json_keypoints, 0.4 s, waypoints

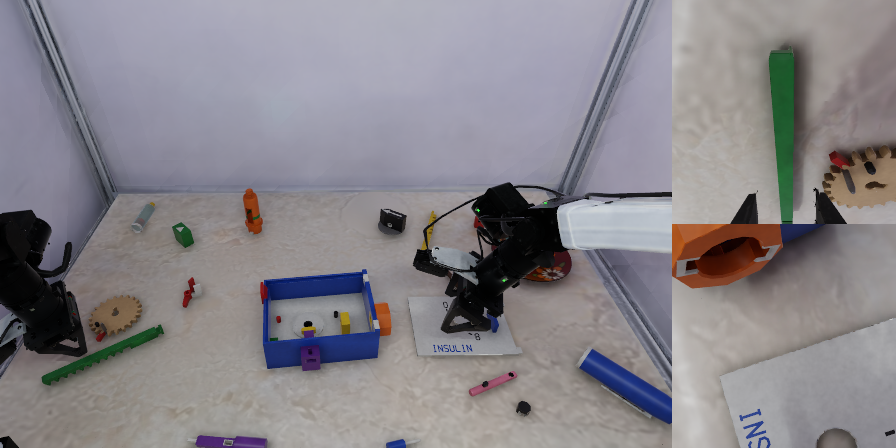R 306 -182 81, 9 48 -87, 96 -28 -6, 80. L 255 431 63, 9 -12 -99, 84 54 1, 30. Camera -169 10 665, 77 0 -64, 0 -100 0
{"right": {"points": [295.9, -238.9, 185.6, 258.5, -167.4, 83.7, 354.4, -195.9, 77.7]}, "left": {"points": [244.8, 445.9, 181.8, 276.2, 444.4, 63.3, 234.0, 417.7, 63.0]}}

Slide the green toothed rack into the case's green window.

{"right": {"points": [309.7, -193.1, 199.5, 257.3, -126.2, 101.1, 357.3, -125.6, 99.2]}, "left": {"points": [244.8, 446.0, 181.8, 276.5, 444.8, 63.3, 233.6, 417.5, 63.0]}}
